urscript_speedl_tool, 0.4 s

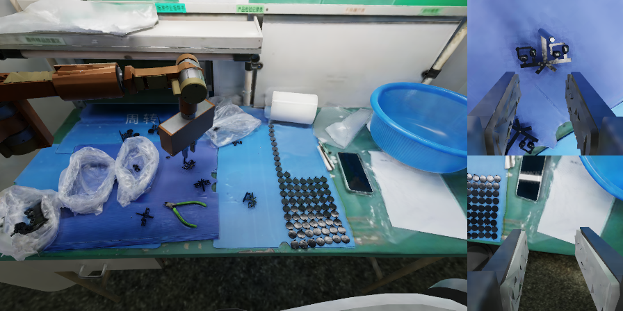R 465 149 337, -3 98 19, 98 -1 18, 23. L -126 493 460, -13 99 9, 60 1 80, 22. Base. Head -10 48. Camera 582, 1 74 67, 100 -2 0

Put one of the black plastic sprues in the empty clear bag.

speedl(in_tool([0.000, 0.000, 0.000, 0.00, 0.00, 0.00]), a=5) # right
rq_move(188) # right
speedl(in_tool([0.042, -0.007, 0.117, 0.04, 0.02, -0.02]), a=5) # left
rq_move(189) # left
set_base([0.000, 0.000, 0.000])
set_head([0.00, 0.00])
